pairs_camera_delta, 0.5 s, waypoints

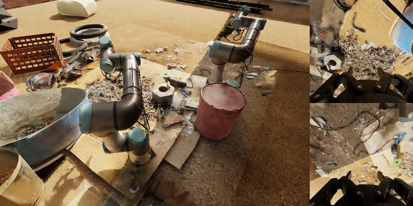R 614 -595 1539, -25 37 89, -83 39 -40, 88. L -268 -196 1187, 1 45 89, -100 5 -1, 87. Camera 1042, 0 -73 -68

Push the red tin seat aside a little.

L: position x=+209 y=-42 z=+143 rotation rx=-0.8 ry=+37.8 rz=+22.7 grip=+1
